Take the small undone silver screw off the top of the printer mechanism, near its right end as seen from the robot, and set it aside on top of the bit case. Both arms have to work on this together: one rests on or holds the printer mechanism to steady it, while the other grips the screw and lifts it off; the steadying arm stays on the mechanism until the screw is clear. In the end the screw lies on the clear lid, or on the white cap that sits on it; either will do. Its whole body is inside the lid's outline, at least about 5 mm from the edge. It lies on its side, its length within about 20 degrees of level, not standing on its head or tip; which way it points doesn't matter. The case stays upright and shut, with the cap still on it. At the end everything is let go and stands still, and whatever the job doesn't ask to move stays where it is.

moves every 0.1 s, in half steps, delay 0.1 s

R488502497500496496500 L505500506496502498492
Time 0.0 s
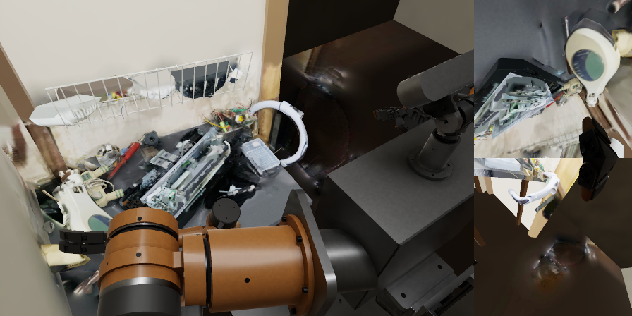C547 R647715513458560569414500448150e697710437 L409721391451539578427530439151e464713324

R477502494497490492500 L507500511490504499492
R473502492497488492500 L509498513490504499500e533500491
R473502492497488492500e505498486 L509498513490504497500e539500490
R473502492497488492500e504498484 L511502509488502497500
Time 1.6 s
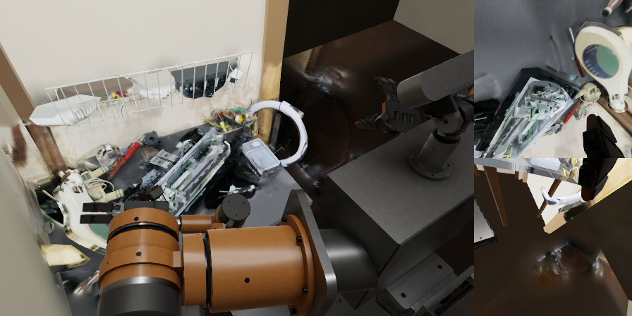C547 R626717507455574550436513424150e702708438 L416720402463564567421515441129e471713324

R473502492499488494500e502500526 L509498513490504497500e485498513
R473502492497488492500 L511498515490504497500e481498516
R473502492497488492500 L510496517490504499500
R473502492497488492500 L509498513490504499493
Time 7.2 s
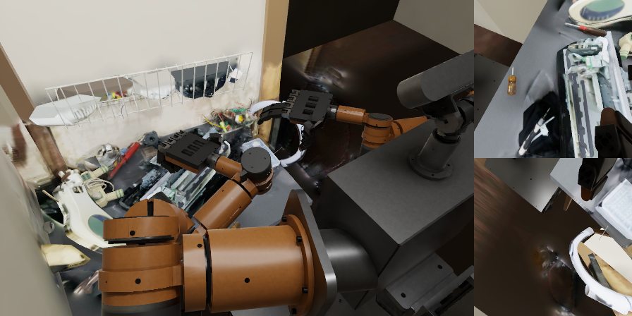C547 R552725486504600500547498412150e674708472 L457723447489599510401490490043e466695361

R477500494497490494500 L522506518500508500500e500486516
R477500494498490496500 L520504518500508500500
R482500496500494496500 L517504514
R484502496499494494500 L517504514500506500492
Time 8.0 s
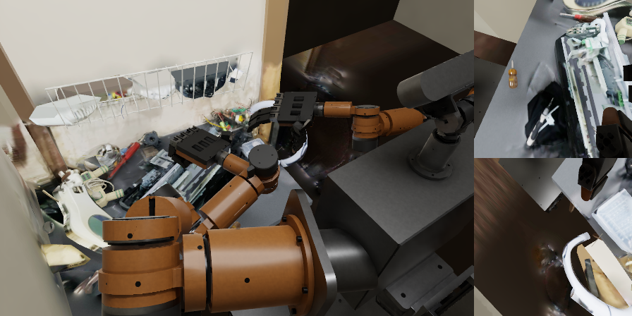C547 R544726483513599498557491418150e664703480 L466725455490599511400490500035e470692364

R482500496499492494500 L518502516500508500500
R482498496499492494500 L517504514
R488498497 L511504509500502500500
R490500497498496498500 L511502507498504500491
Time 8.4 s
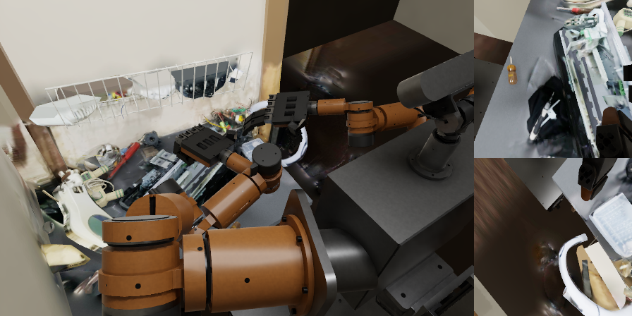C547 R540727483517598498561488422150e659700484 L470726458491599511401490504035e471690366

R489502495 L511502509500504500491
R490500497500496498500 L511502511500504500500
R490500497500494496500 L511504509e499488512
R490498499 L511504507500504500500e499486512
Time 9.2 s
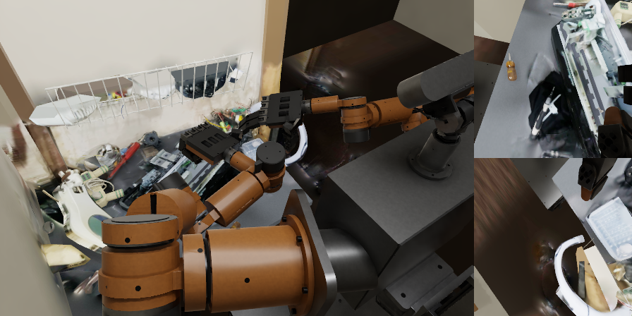C547 R536727481521598498565485425150e655697486 L474727461491599511401490509026e473687368

R494500499 L507502505500504500500
R494500499500498498500 L506502503
R496500496 L504502504
R496498498 L504502504e499490508
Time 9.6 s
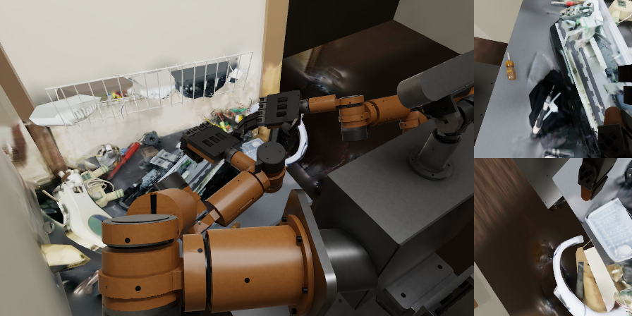C547 R535727481522597498566484427150e653695487 L475727462491599511401490511026e473687368

R496500498498498498500 L504500504e497490508
R496500498 L504498504500502500500
R496500500 L504502504
R496500498 L502502504
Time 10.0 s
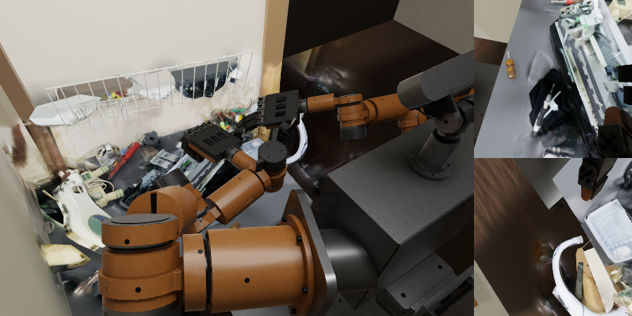C547 R534727481523597498566483427150e652695488 L476727463492599511401490511026e473685370

R496500498500498498500 L504502502500502500500
R496500498 L504500502
R496498498 L504502502
R498500498500498500500 L504502504
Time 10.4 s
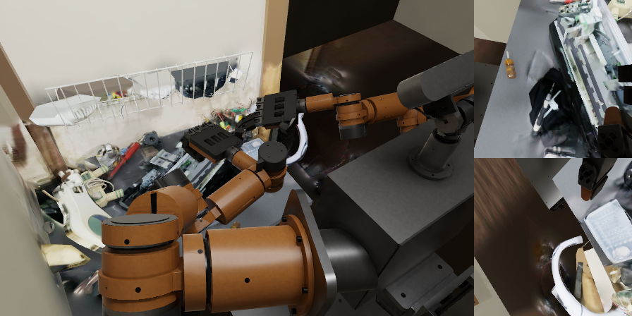C547 R534727481524597498567482428150e651694488 L476728464492599512401490512026e473685370

R498500498 L504500504500502500500
R496500498500498498500 L504500504e495492507
Le497490508
hold
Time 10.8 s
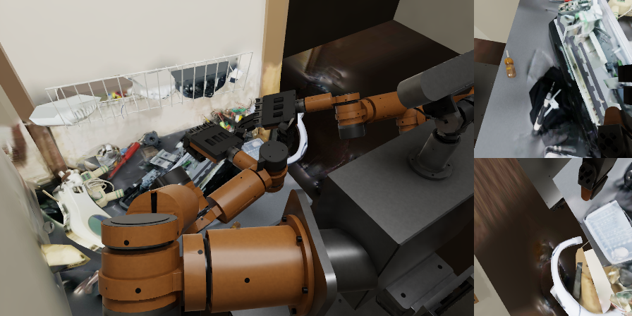C547 R533727480525597498568481429150e650693489 L477728464492599512401490513026e474684370

hold
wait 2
R496506500 L500508502
R492512499 L500514504
R492512499 L498514504
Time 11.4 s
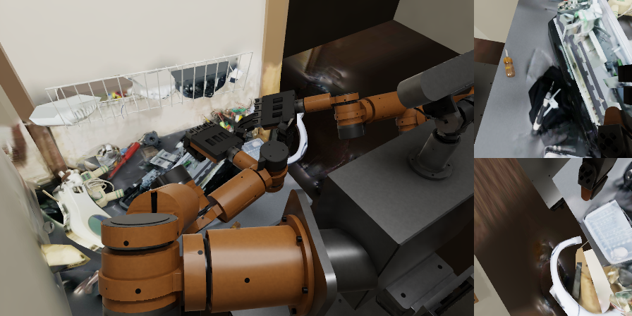C547 R532728480525597498568481429150e650693488 L477729465492599512401490513026e474684371

R492512499 L498512504
R494510499 L500512504
R494508499 L500510504
R496506500 L500506502
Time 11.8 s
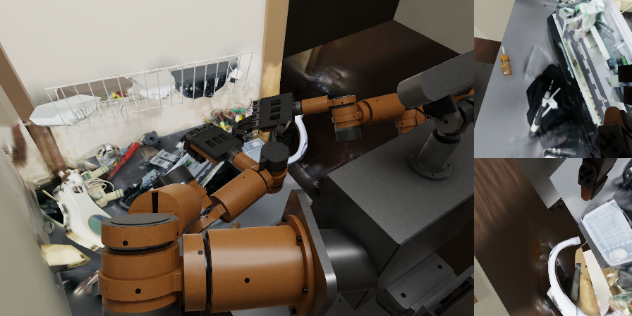C547 R531730480525597498568481429150e649694487 L477731466492599512401490513026e476684370

R496506500 L500506502
R496508498 L500508504498502500500
R496506498 L500506504
R496506498 L498506502
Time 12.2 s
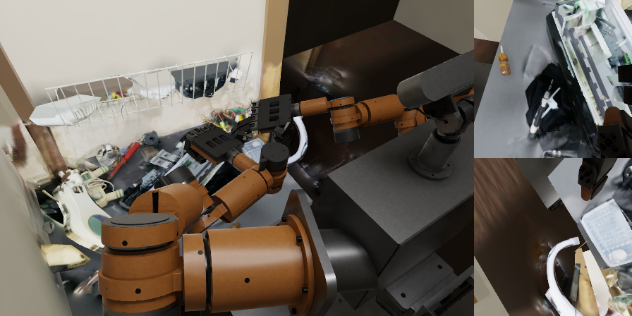C547 R530732480525597498568481429150e648694486 L477733467492599511401490514026e477683370

R496506500 L500506502
R496504500 L500504502
R498504500 L500504502
R498504498 L500504502
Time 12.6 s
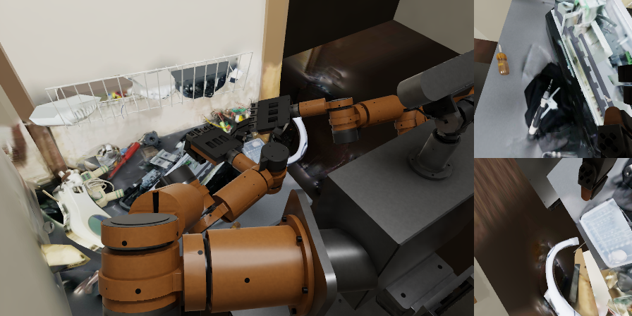C547 R529733480525597498568481429150e648694486 L477734467492599511401490514026e478683370

R496504498 L500504502
R496504500 L500504502
R498504500 L500504502
R498504498 L500504502
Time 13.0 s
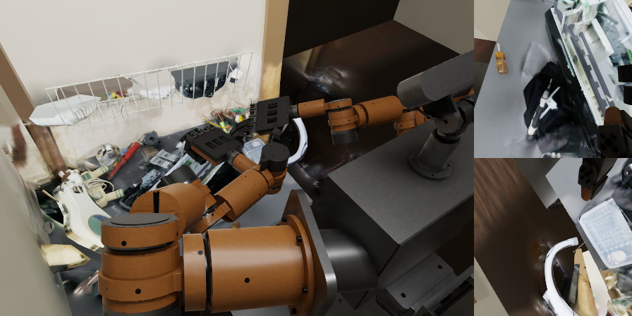C547 R528734480525597498568481429150e648695485 L477735467492599511401490514026e479683370

R498504498
R498504500 L500504500
R496504500 L500504502
R496502500 L500504502
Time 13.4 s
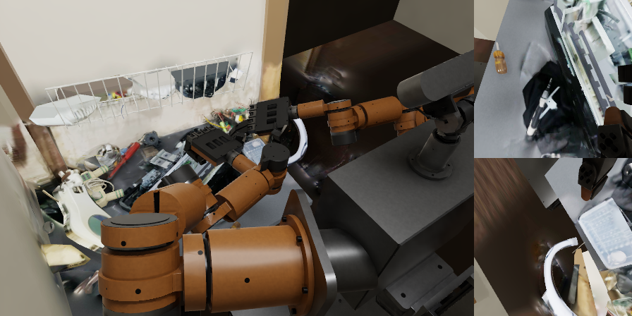C547 R528735480525597498568481429150e647695485 L477736468492599511401490514026e479682370

hold
hold
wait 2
R500504498 L496502498
R500508500 L494504499
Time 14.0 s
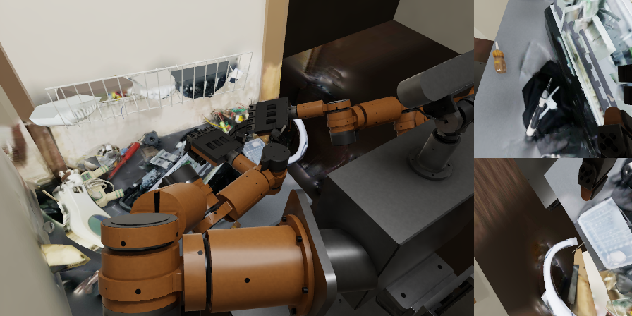C547 R527735480525597498568481429150e647695485 L477736468492599511401490514026e480682370

R500508500 L492506499500498502500
R500506500 L494506499
R502506500 L498504498
R502506500 L498504498
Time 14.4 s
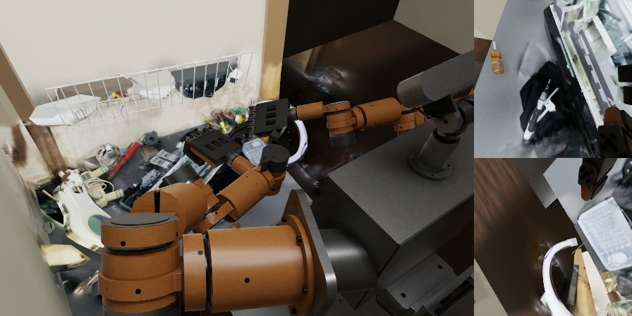C547 R527736480525597498568481429150e647695484 L476737468491599511401489513026e480682370

R500506500 L498504500
R500506500 L500504500
R500504500
R500504500 L500502500
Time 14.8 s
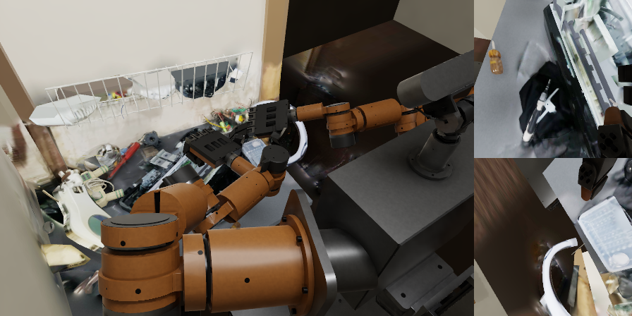C547 R528737480525597498568481429150e648696484 L476738467491599511401489513026e481682370

R500504500
R500504500 L500504500
R500504500 L500504500
R500506500 L500504500
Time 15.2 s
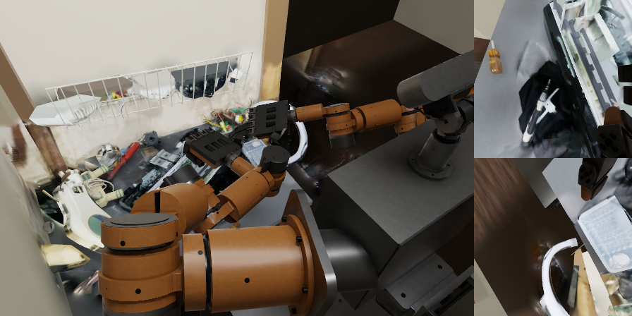C547 R527738480525597498568481429150e648696483 L476739467491599511401489513026e481682370

R500506500
R500504500 L500502500
R500504500 L500504500
R500506500 L500504500
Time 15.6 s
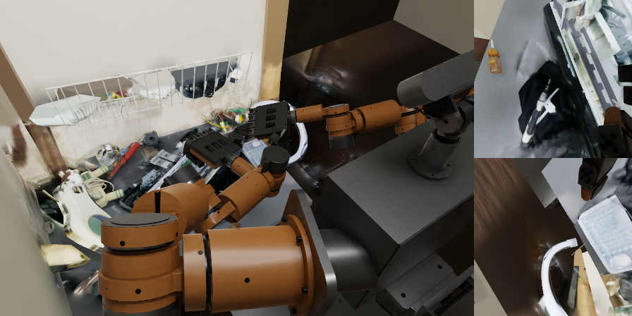C547 R527739480525597498568481429150e648696483 L476739467491599511401489513026e481682370

R502504500
R502502500
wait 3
R500502500 L498502500
R500504500 L498504500
R500506500 L498504500
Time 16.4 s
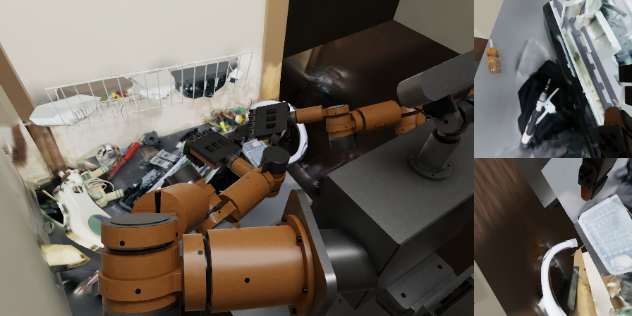C547 R528740480525597498568481429150e648697482 L475740468491599511401489513026e482682370

L498502498
L496500498
L496502500
hold
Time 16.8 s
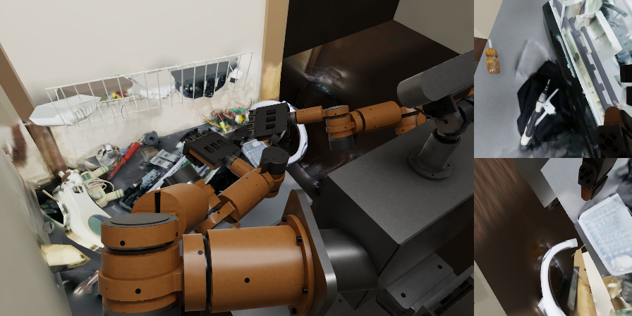C547 R528741480525597498568481429150e648697482 L475740467491599511401489513026e481682370

hold
hold
hold
hold
L500502500500500500487
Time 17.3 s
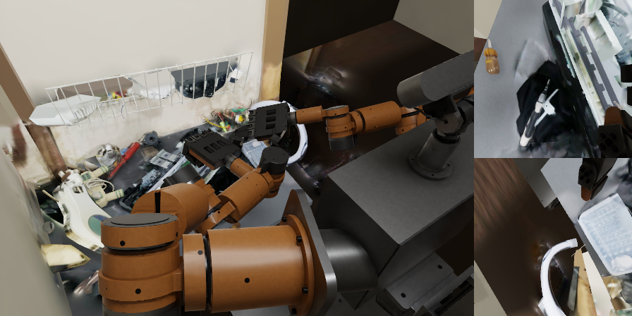C547 R528741480525597498568481429150e648697482 L475740468491599511401489513026e482682370

L498504500500500500487
L498504500
L500504498
hold
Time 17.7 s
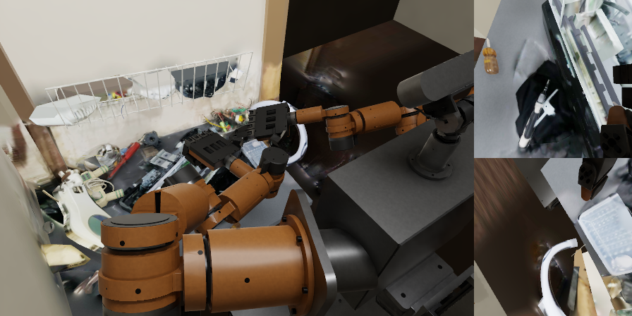C547 R528741480525597498568481429150e648697482 L475741468491599511401489513013e482682370

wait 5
L500498500
L500494500
L500490500
L500490500
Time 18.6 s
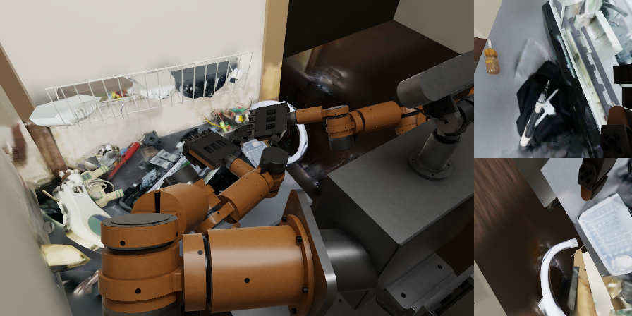C547 R528741480525597498568481429150e648697482 L475740467491599511401489513013e481682370

L500492500
L498490500
L498490500
L500490500
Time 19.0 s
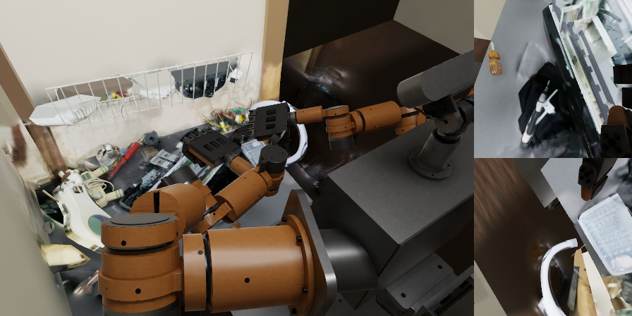C547 R528741480525597498568481429150e648697482 L475738467491599511401489513013e479683370

L500494500
hold
hold
hold
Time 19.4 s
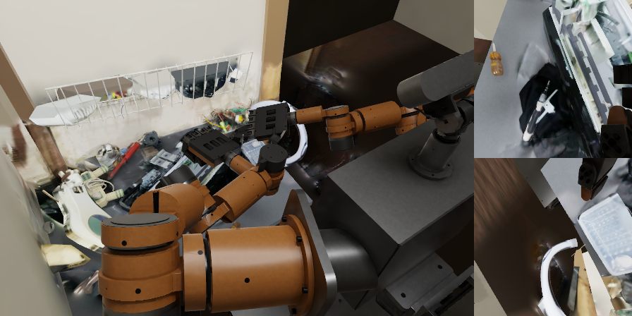C547 R528741480525597498568481429150e648697482 L475737467491599511401489513013e478683370

L502502498500500500514
L506502495500500500514
L506502495
L506504495
L504502498
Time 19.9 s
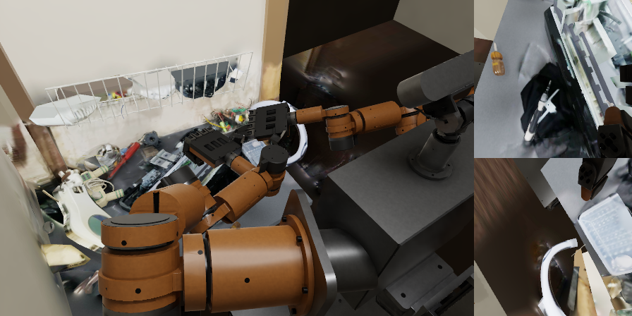C547 R528741480525597498568481429150e648697482 L476737467491599511401490513027e479683370

L502504500
L500506500
L500504500
L500504500
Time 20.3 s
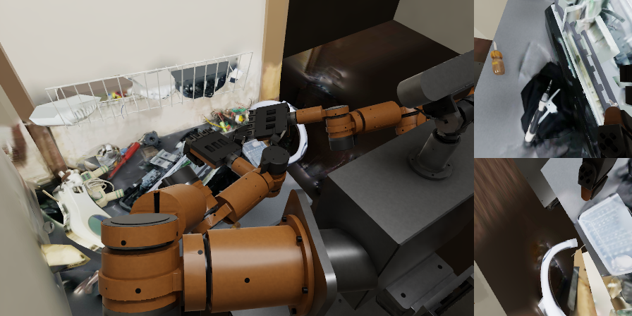C547 R528741480525597498568481429150e648697482 L476738466491599511401489513027e479683370

L500504500
hold
L500504500
L500506500
